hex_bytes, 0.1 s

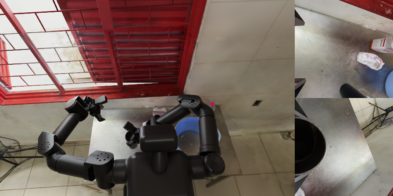R -126 1175 464, -51 82 25, 44 0 90, 89. L -324 1120 617, 41 91 10, 23 0 -97, 96. Camera 1392, -1 83 56, 100 1 0

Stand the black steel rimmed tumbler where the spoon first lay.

8057E48B18228077B88B98008008008008008001A5
